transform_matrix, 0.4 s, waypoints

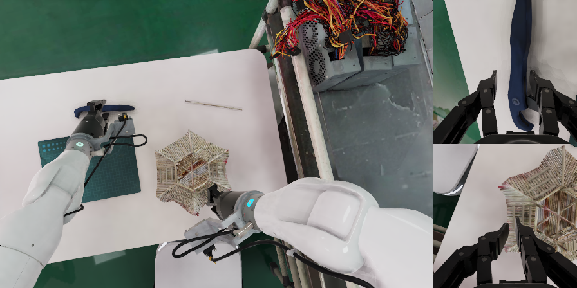R 344 -34 198, -12 25 -96, 83 55 4, 10. L 629 300 27, 56 9 -82, -82 -3 -57, 41. Camera 452 1 865, 7 -7 -100, -1 -100 7
right matrix: -0.538 0.835 -0.117 0.344 0.798 0.549 0.250 -0.034 0.273 0.041 -0.961 0.198; gripper: 0.010
left matrix: 0.075 -0.822 0.565 0.629 -0.996 -0.031 0.087 0.300 -0.054 -0.569 -0.821 0.027; gripper: 0.041

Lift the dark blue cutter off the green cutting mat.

right matrix: -0.535 0.837 -0.116 0.344 0.799 0.546 0.253 -0.034 0.275 0.043 -0.961 0.207; gripper: 0.009
left matrix: 0.079 -0.823 0.563 0.629 -0.995 -0.035 0.088 0.301 -0.053 -0.568 -0.822 0.024
